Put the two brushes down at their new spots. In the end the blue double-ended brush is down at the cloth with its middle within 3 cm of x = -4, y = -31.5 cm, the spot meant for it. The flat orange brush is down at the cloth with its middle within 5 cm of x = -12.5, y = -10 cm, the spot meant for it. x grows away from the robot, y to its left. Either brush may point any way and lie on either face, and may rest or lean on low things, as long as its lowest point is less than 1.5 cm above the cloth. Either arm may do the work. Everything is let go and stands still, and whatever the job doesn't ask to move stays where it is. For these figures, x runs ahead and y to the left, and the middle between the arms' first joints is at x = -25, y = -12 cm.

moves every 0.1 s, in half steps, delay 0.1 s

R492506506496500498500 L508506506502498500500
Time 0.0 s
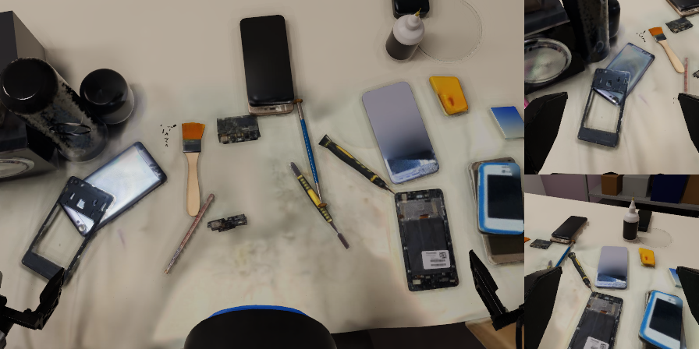C579 R571695271460524589592503540082e558703206 L435700266529558577595496468082e438699204

R483512511492502498500 L513510515502496498500
R475516515490502495500 L521514519504496500500
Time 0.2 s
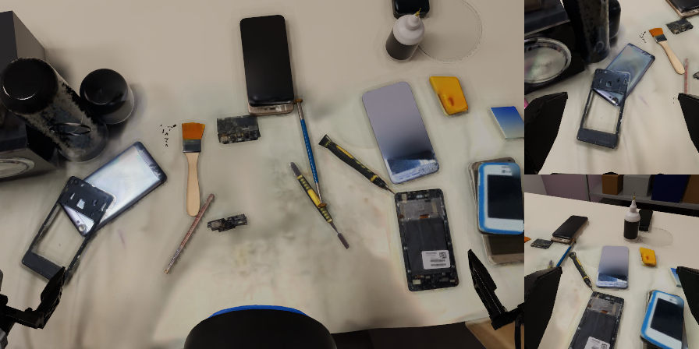C579 R570696272461526588592504540082e558704206 L436701267529556578595495469082e439700205

R473518517490502495500 L519514519502496500500
R473518517490502495500e499496490 L521516517502496500500e512512503
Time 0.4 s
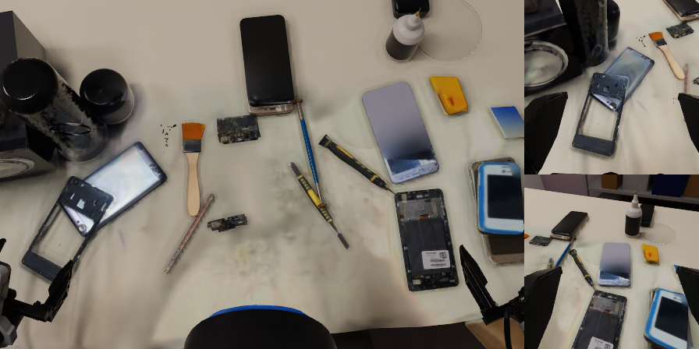C579 R568697273462529588592504539082e557704206 L438703269528555579595494470082e440701206

R479514513492502498500e503494490 L515512513e506506498
R475512513492498498500 L523512513502500498500
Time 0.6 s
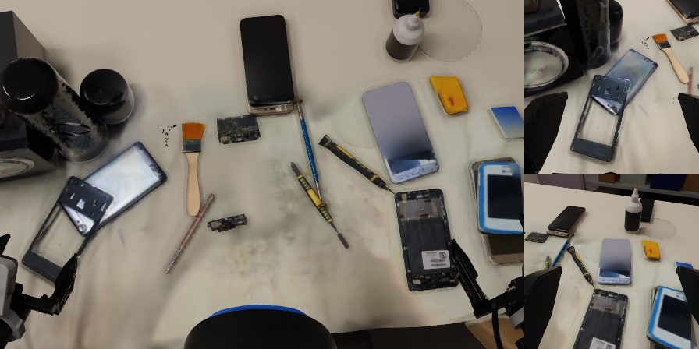C579 R566699274463532587593504537082e557704205 L439704270526555580596495472082e441702207

R475512515492500498500 L521512517502498500500
R473516515490500495500 L525514519502496500500
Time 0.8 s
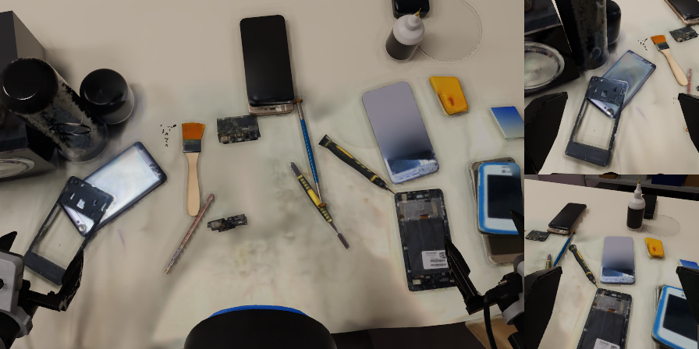C579 R564700276463534587593505537082e558703205 L440705271525554580596495473082e442703207

R473518515490502495500 L523514519
R473518515490502495500 L523514517502496500500
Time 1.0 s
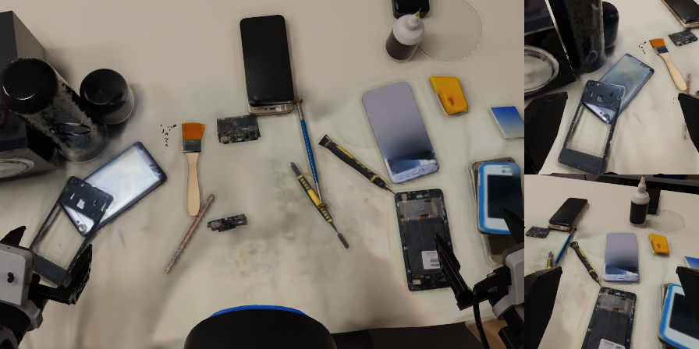C579 R562702277464537586593505536082e558704206 L442706273525554581596494474082e442705209

R479514513492500496500 L517512513
R479514511492500496500 L525510513500500500500
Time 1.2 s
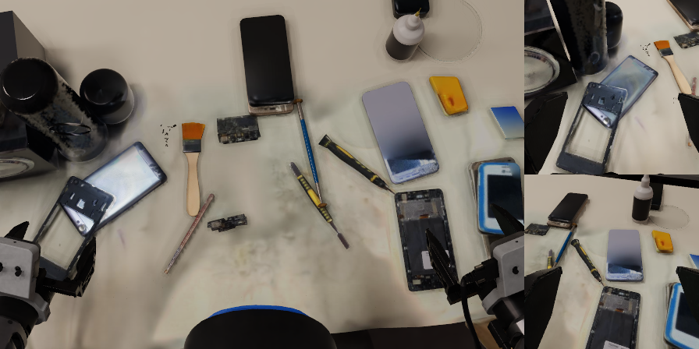C579 R560703278465540585593505536082e558704206 L443708274523554581597494477082e443705209

R479514513492502496500 L523510517
R475516515490502495500e512498509 L529512518500500500500
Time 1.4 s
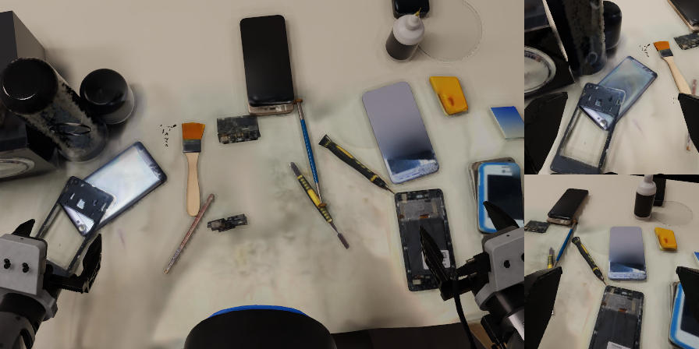C579 R558705279466542584593505535082e558704207 L444708276521554582597496478082e443705208

R475518517490502495500e524488501 L529514518
R467518514490498495500 L531514520500498500500
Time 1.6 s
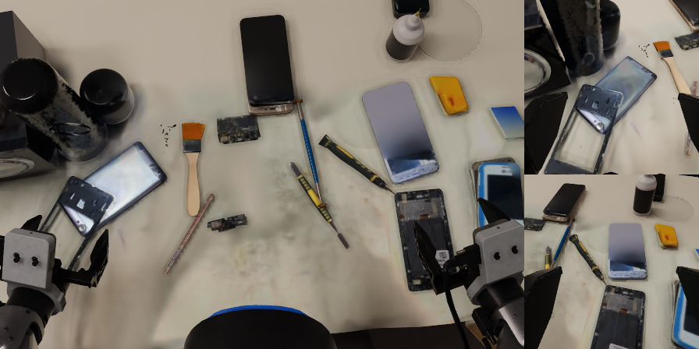C579 R557706281469545584594504533082e560704208 L446710277520554581598495479082e443705209

R471512510494498498500 L523510517
R471512510494498500500 L525510515
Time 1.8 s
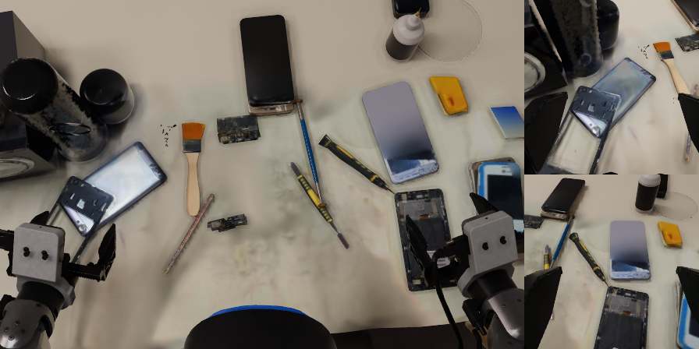C579 R555708282469548582594504533082e562703208 L448711279519555582598495481082e443705210

R471512512492500498500 L523510515500498500500
R469514512490500495500 L527512520498498500500
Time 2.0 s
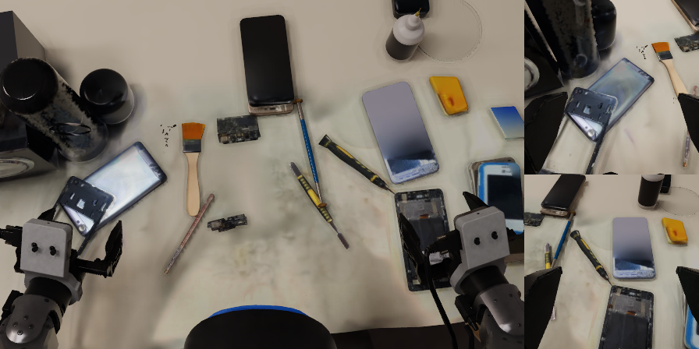C579 R554709283470550581595505532082e564702209 L449712281517554582598496482082e443706211

R465514512490498497500 L529514518496498500500
R465516512490498497500 L527516518
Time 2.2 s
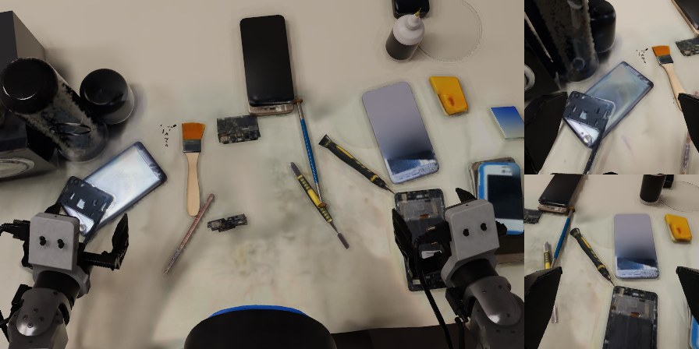C579 R551711285471553580595505531082e565702212 L451713283516555582599496483082e444707214

R473512509494498498500 L523514511496500500500
R476514507492500498500 L521514513496500500500
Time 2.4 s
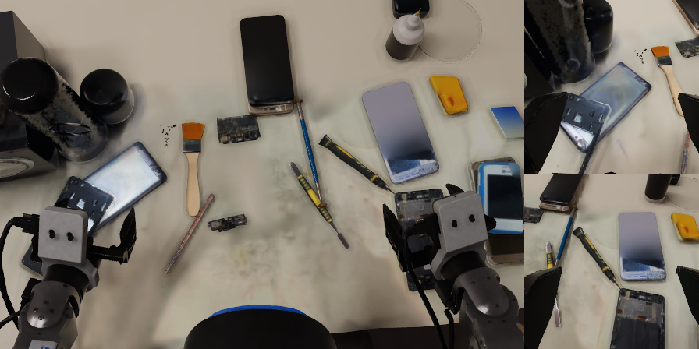C579 R549712286471555578595505531082e565703215 L453714284516556581599495484082e445709216

R475514511492500496500e500506530 L521514515496498502500e505506522
R469514512492500496500e500506540 L523516515494498502500e507506526
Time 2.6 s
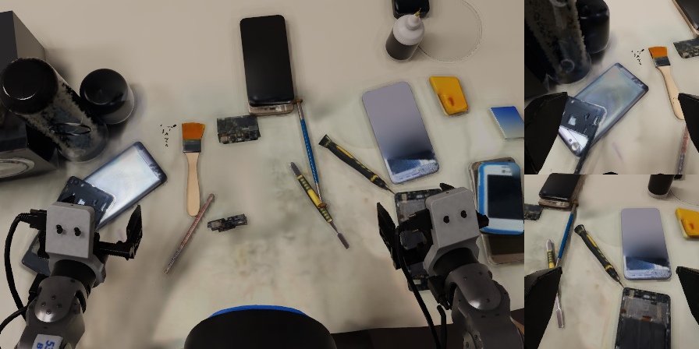C579 R548713287473557578595504530082e564704218 L453716285514557581599496486082e446709218

R469520510488498497500 L531514518494500500500
R471520512488500497500 L531514520494498500500
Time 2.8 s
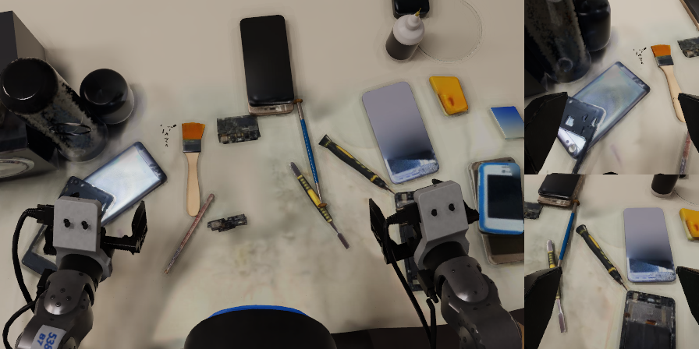C579 R545714288474559576595504530082e564705222 L455716287513558581599496487082e447710221

R477518509490500497500 L523514511494500502500
R480518507490500497500 L523514511494500502500
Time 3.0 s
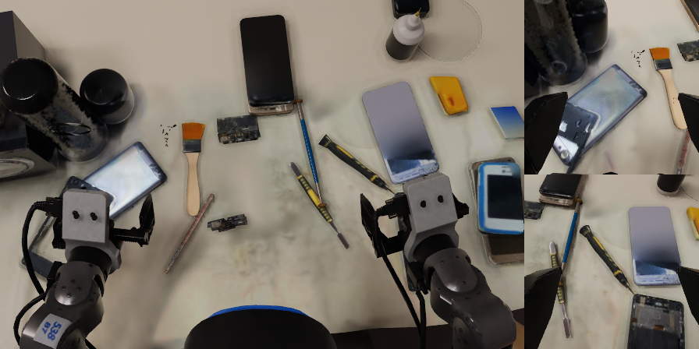C579 R543716289474562575595504529082e562706225 L457718288511560579599496489082e449711223

R477518511490500497500e494502528 L525512515494500502500
R471518514490500497500 L531512520494500500500
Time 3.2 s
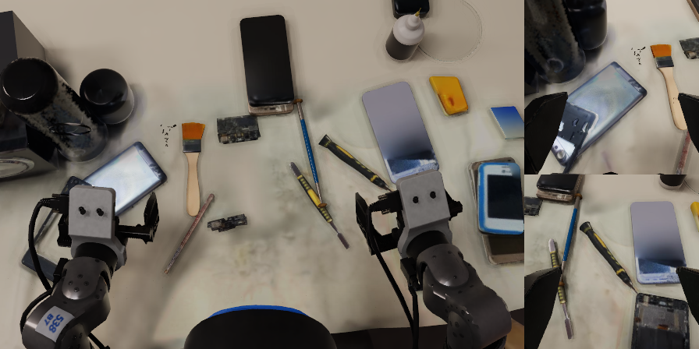C579 R542717290476564573596503528082e561706228 L458719289509561579600497491082e450712225

R467518512488500497500 L533514518492502500500
R469518514490500497500 L531514518492500500500
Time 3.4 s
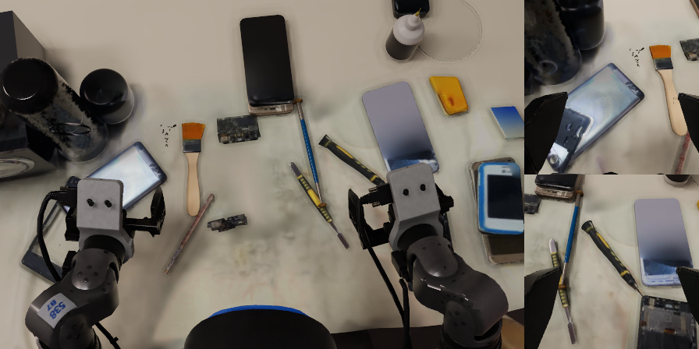C579 R540719292478566572596503527082e560707230 L460721291508563577600497492082e451712228

R473514509492498500500 L527510514494502500500
R475514511492498500500 L527510514494502500500
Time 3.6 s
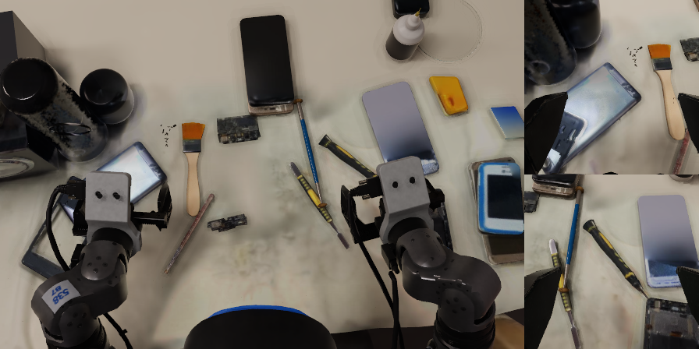C579 R538721292479569569596503527082e559707233 L461722292507565575600497493082e452712230

R473512515492498498500e497496526 L527510516494500502500e497496522
R469514514490498497500e496494528 L531510520492500500500e495492524
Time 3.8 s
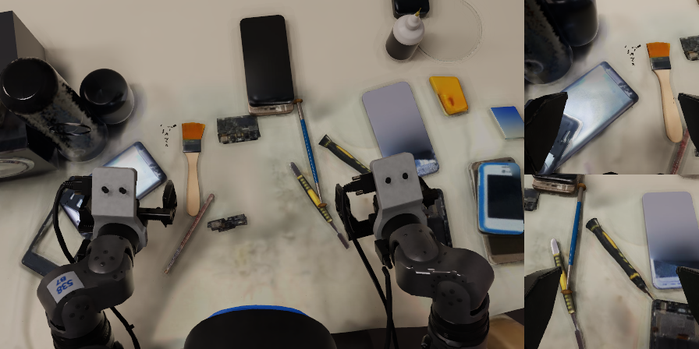C579 R536722294480571568596503526082e558707235 L462724293506567574600498494082e452712232

R467514514490500499500 L533510522492500498500
R467514516492500500500 L535508522492500498500
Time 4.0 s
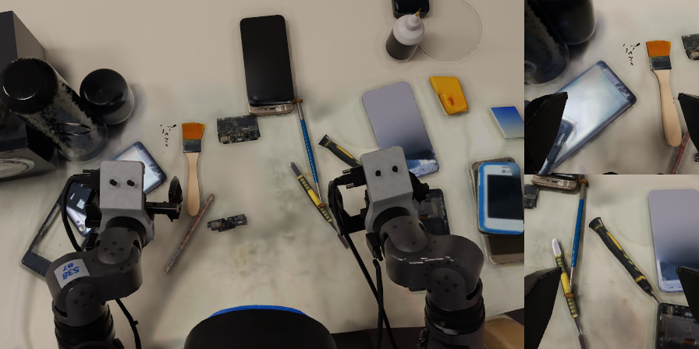C579 R534723295481573565597502526082e557707237 L464725295505570572600498495082e452712234

R473510513494500500500 L527506516494500500500
R477510513494500498500e507490522 L527506516492500500500e489488521
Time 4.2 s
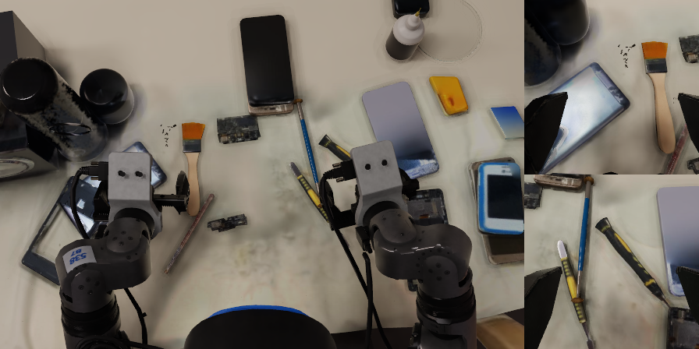C579 R532725296481575563597503525082e556707239 L466726297504572570600498497082e453711236

R477510517494500498500e511486525 L527506518492500500500e483484525
R469512516492500500500 L531508520490500497500
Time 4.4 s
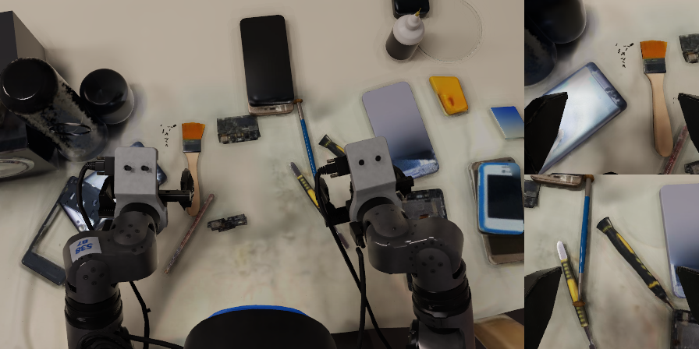C579 R531726297484577562597501524082e556706241 L467727298502574568600500498082e452711238

R467510516492500500500 L533508518490500495500
R473508515494500500500 L527506518492500498500
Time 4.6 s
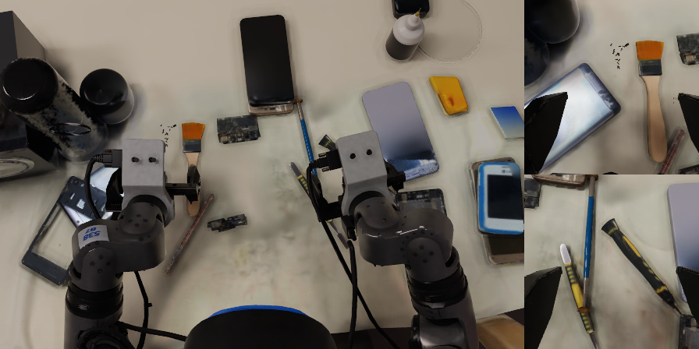C579 R529728298484579559597502524082e556705243 L469728299502576565600499499082e452710240

R477508513494500500500e507486524 L523504515494500500500e497488524
R481504511e513484521 L519502513496500500500e493488520
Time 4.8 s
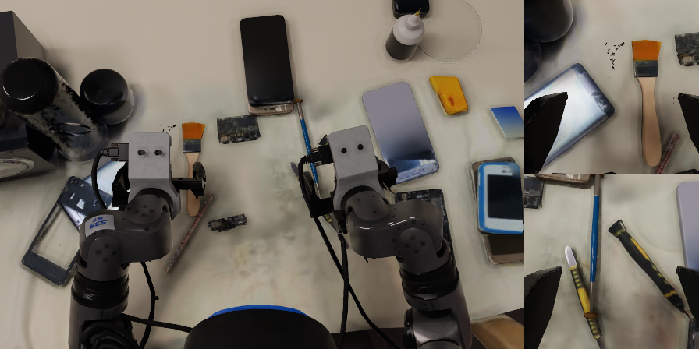C579 R527729299484580558597502523082e556704245 L470730300501578562600499499082e452709242

R481502511498500500500 L521500513496500498500
R475502511498498502500 L523500513496500496500
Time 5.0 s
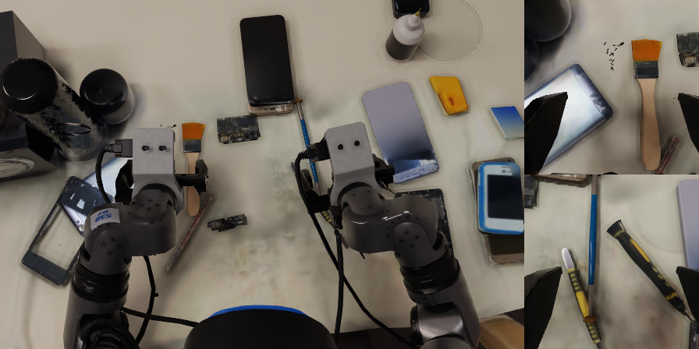C579 R526730299486581556597501523082e556704246 L471731301500579561600500500082e452708243

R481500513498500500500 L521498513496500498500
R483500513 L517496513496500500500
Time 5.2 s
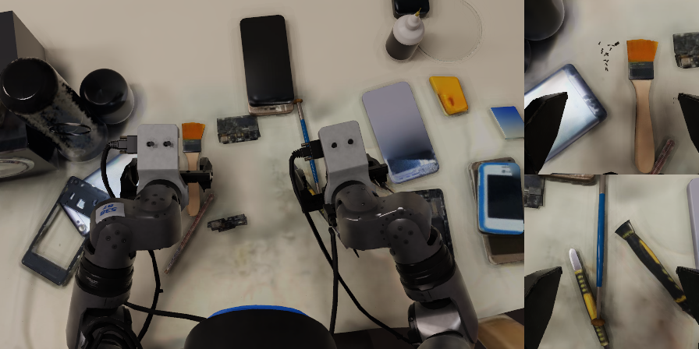C579 R525731300485582555597502523082e556703247 L472731302500581559600499501082e453708245

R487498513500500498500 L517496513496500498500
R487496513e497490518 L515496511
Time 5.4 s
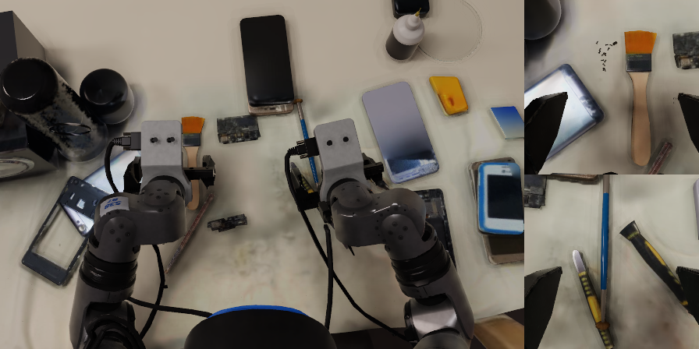C579 R524732300486583554597502523082e555703248 L473732302499582557600500502082e454708246

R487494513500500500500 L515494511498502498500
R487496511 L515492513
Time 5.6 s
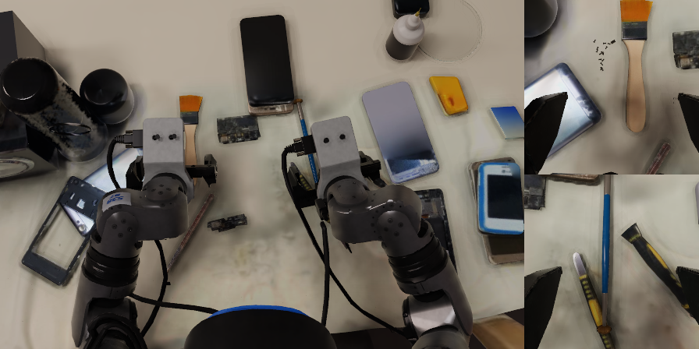C579 R524732301488583554598500522082e555703249 L473733302499583556600500502082e454707247

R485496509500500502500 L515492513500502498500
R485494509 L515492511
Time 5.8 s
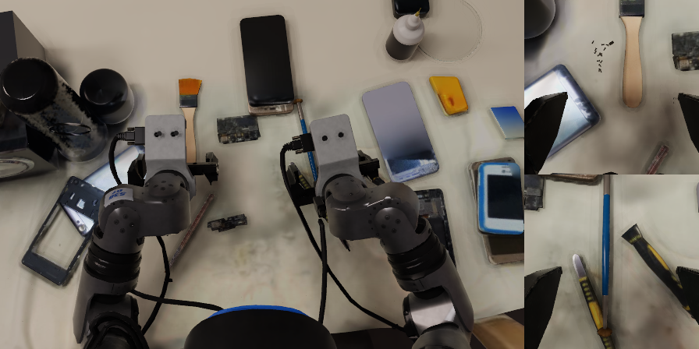C579 R523733301487584553598501522082e554703249 L474733303499584554600500502082e455707248

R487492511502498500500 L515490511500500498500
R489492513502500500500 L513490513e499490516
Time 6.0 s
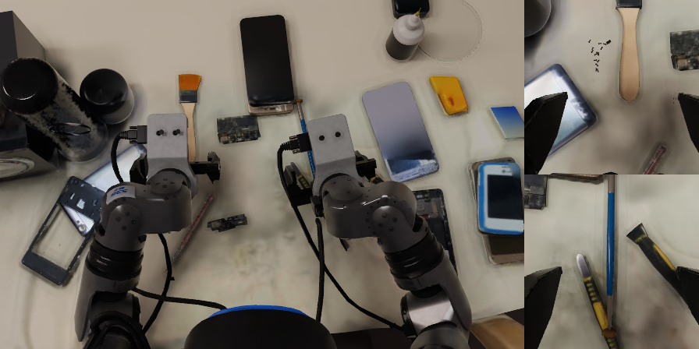C579 R522733301487584552598501522082e554703250 L474733303499585553600500503082e455707248

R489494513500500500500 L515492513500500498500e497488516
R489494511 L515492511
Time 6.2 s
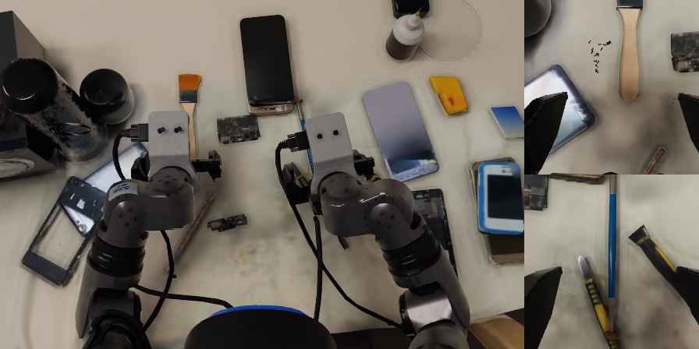C579 R522733301487585551598501522082e553702250 L474734304497585552600501504082e455706249

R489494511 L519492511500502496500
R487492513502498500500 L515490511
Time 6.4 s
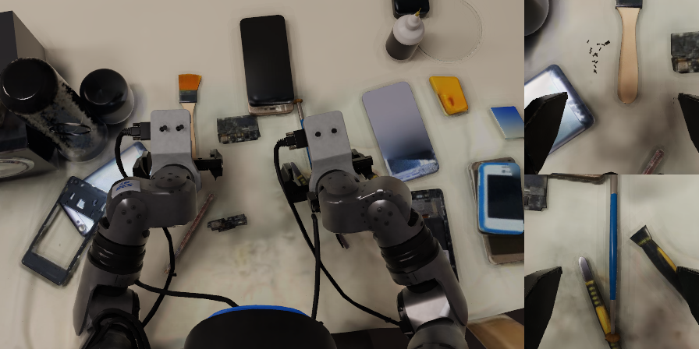C579 R522734301488586550598501521082e553702251 L475734304497586551600501504082e455706250

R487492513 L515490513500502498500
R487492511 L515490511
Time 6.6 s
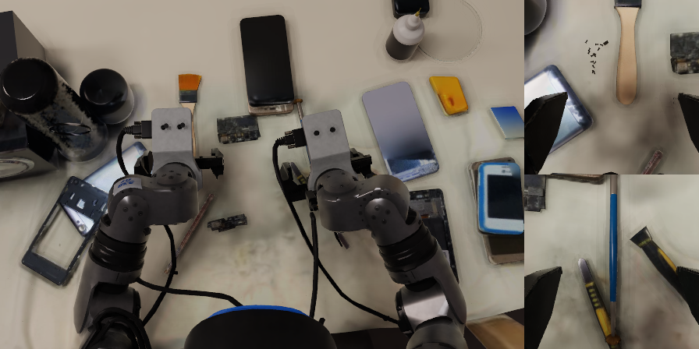C579 R521734302488586550598501521082e552702251 L475735304497586550600501504082e455706250

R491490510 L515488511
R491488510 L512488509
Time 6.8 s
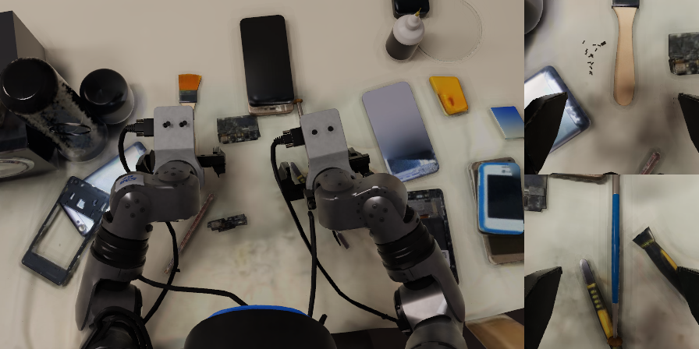C579 R521735302489586550598501521082e552702252 L476735304497587550600501504082e456705251

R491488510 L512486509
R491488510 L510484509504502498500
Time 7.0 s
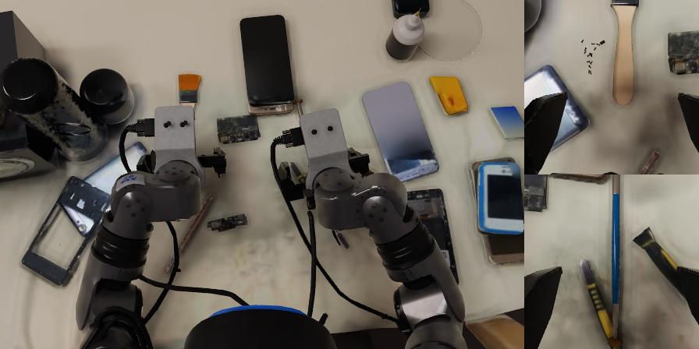C579 R521734302488586550598501522082e552702252 L476735304497587549600501504082e456705251

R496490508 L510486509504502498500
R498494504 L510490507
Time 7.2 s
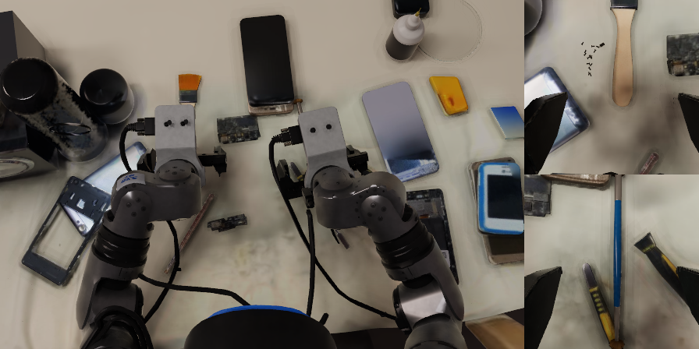C579 R520734303488585551598501522082e552702252 L477734305498586550600500504082e456705251

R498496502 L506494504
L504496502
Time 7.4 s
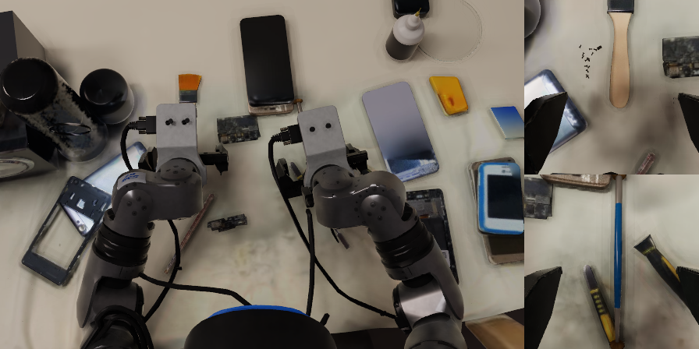C579 R520733303488585551598501522082e552702252 L477733305498586551600500504082e456705252

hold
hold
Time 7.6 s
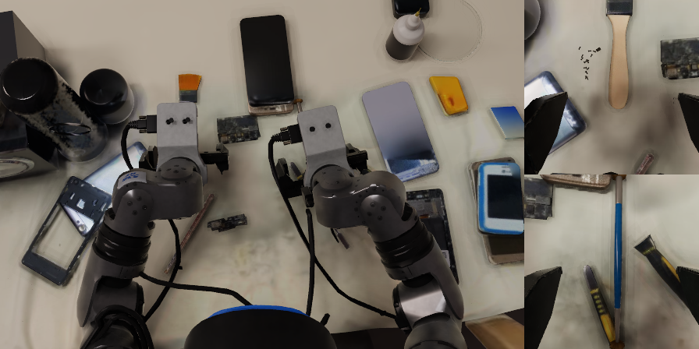C579 R520733303488585551598501522082e552702252 L477733305498586551600500503082e456705252

hold
R500502502500502500460 L499502512502500498461
R500506502500502500460 L499504524504500500461
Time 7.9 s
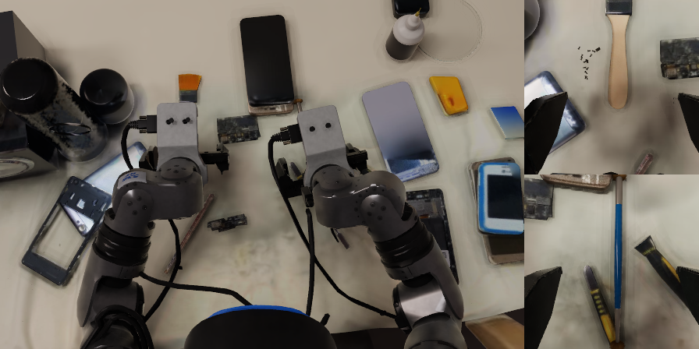C579 R520733303488585551598501522068e551702252 L478733306500586551600498503067e456705252

R500508504500502500460 L492508534504498502476
R502512502498502498472 L490512534502498504495
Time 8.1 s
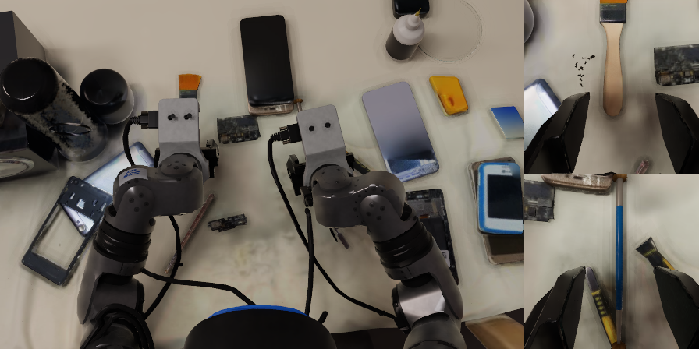C579 R520733304488585552598501522036e551702252 L478733309500585553600498502044e456704253

R502512500498500498485 L490514532
R502512502498500498495 L490514532502498502500
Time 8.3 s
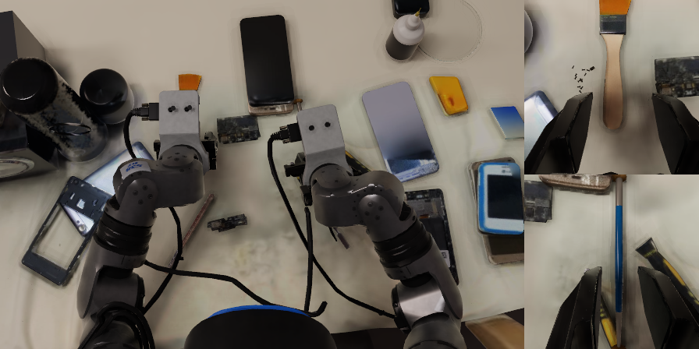C579 R520734304488585551598501521022e551702252 L478734312500585553600498502044e457703255

R502512502 L488514531
R504512502 L488510527504498504500
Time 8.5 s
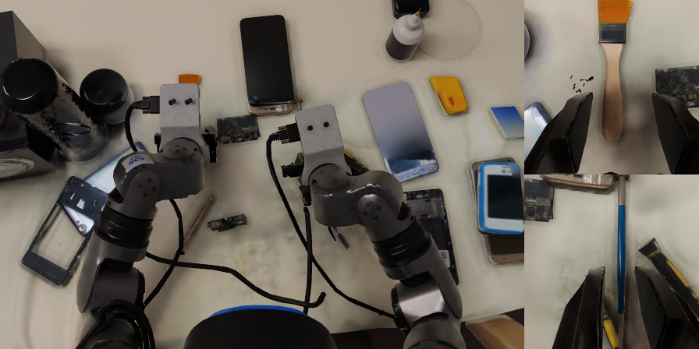C579 R519735304488585551598501522021e551702252 L478735314501585553600498502044e457701256

R504510502 L488510527
R504510502 L490510530
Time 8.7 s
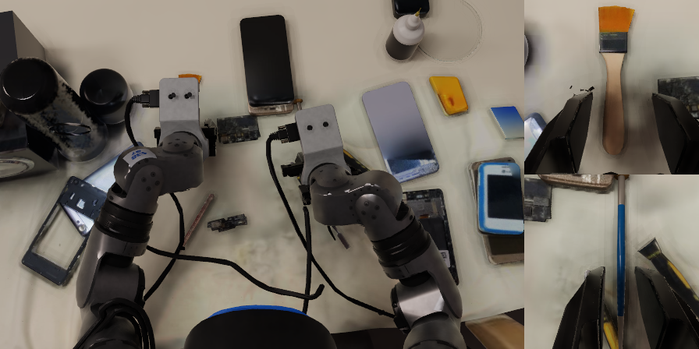C579 R519736304488585551598501522021e551702252 L478736316500584554600498502044e457700258

R504510502 L488508531504498502500
R506510502 L488510527
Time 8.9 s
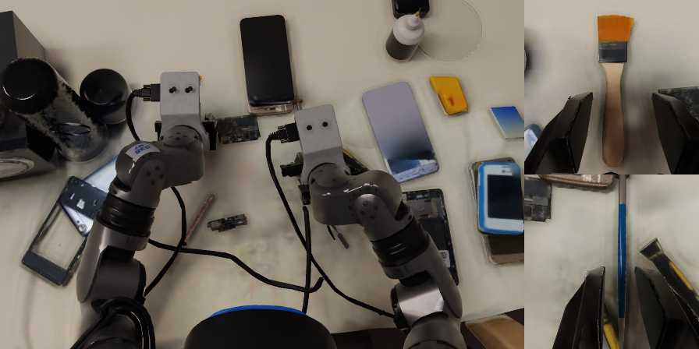C579 R519736304488585551598501522021e551702252 L478737319500584554600498502044e457699259

R506510502 L491508526
R506510502 L491506524
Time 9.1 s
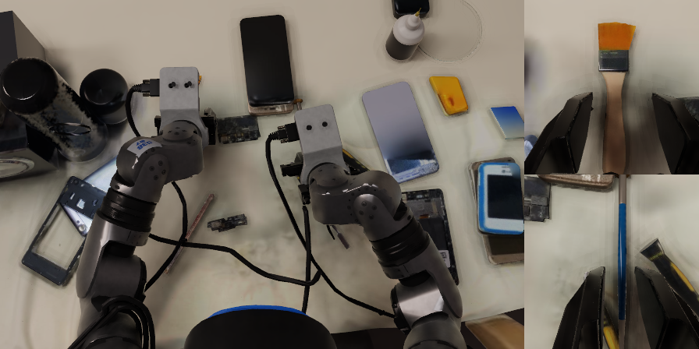C579 R519737305488585551598501522021e551702252 L477738321500584555600498502044e458698260

R506508500500502498500 L491506522502498502500
R506508500 L493506520
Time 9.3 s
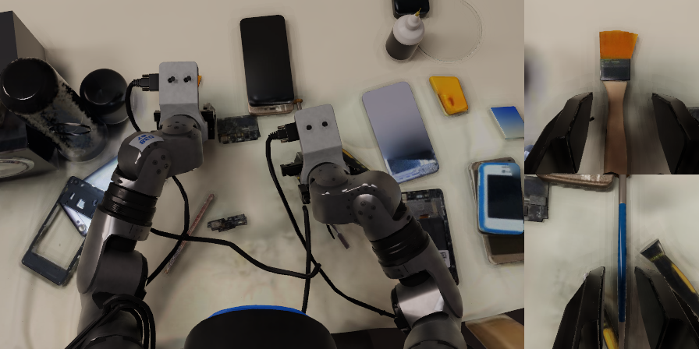C579 R519737305488585551598501522021e551702252 L477738323500583555600498502044e458697261

R504508500 L493504518
R504510498 L493502518504498502500
